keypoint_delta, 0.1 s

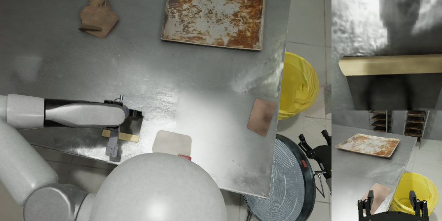R 477 804 136, -16 28 95, 98 -1 17, 69. L -151 995 273, 6 96 28, -98 0 19, 69. Camera 1009, 0 96 27, 100 0 0

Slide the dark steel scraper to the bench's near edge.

L498500480502500501500501495
